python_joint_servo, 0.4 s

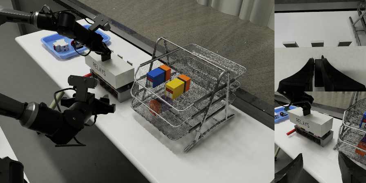R joints -16 71 -26 -80 -56 50, 304 -203 192, 73 61 -31, 65 -76 1, 53. L joints -37 122 -107 34 49 -55, 490 29 180, 71 2 -71, 2 -100 -2, 14. Camera 4 -789 704, 49 63 -61, 79 -61 1
right.servo_j([-0.284, 1.246, -0.450, -1.389, -0.975, 0.877])
right.gripper.move(0.053)
left.servo_j([-0.651, 2.134, -1.866, 0.596, 0.853, -0.953])
left.gripper.move(0.014)

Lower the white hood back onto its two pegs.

right.gripper.move(0.054)
left.servo_j([-0.644, 2.139, -1.836, 0.614, 0.816, -0.985])
left.gripper.move(0.000)
